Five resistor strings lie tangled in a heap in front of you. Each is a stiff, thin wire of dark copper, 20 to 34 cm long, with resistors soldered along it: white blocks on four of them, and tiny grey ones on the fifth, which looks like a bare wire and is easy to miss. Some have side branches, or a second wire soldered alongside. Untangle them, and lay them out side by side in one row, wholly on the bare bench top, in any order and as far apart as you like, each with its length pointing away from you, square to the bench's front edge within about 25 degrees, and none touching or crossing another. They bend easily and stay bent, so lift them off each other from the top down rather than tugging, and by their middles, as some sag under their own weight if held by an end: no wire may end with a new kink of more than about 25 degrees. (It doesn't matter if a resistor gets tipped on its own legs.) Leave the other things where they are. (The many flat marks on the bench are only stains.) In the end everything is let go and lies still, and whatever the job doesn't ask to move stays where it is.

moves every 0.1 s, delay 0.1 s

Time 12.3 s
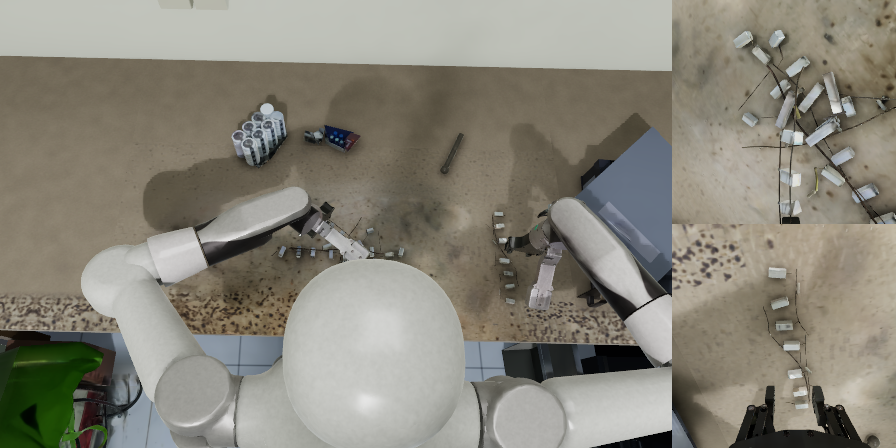C569 R609778342502599513401500517036e638695264 L497790365522594527441535427001e414716312

hold
hold
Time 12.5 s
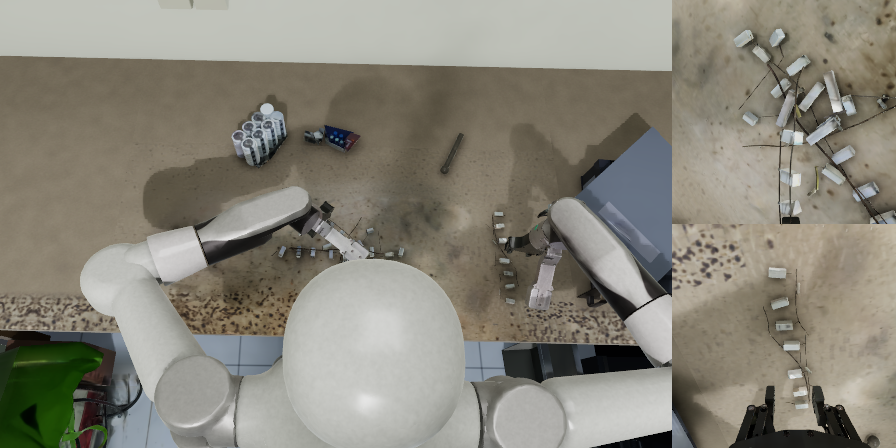C569 R609778342502599513401500517036e638695264 L497790365522594527441535427001e414716312

hold
R495500500500500500487 L495500500500502500500
R491501500500500500487 L490500499500504500500
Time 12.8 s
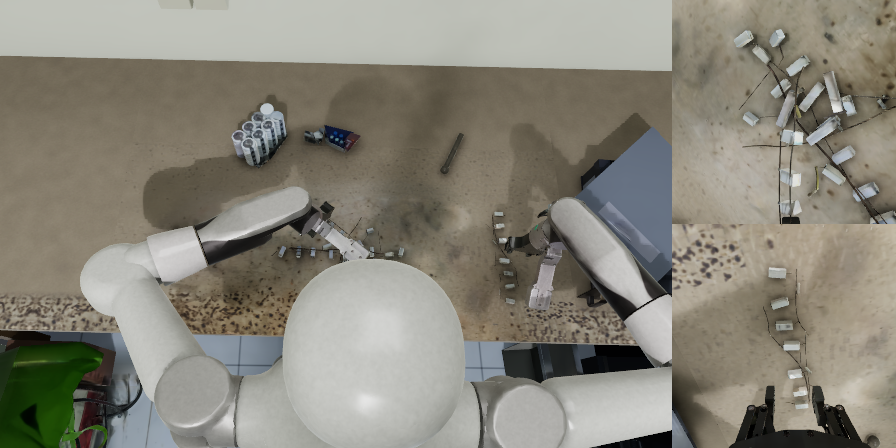C569 R608778342502599512401500517033e638695264 L497790365522594527440535428000e413716312

R481502501499499500491 L477500500500508500500
R474503501 L467500500501511500500
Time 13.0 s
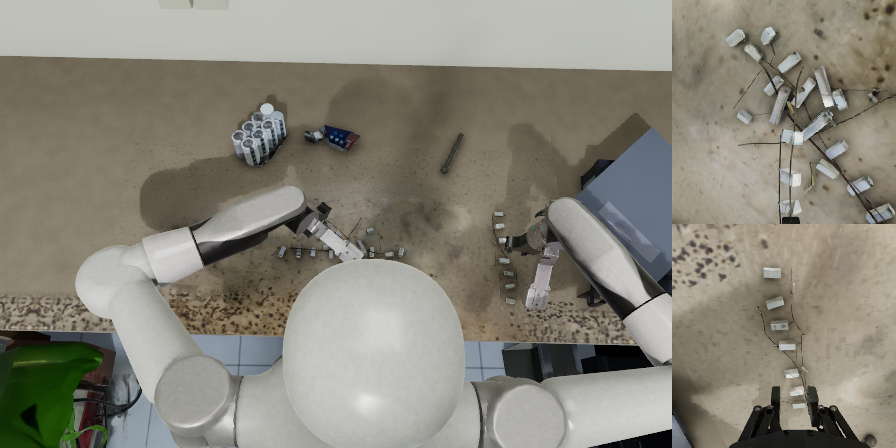C569 R605778343501599513401499517024e638694266 L494790365524594525436535432000e410715309

R463505501498497500500 L453500501501514500500
R456506500498497500500 L447500499501517499500
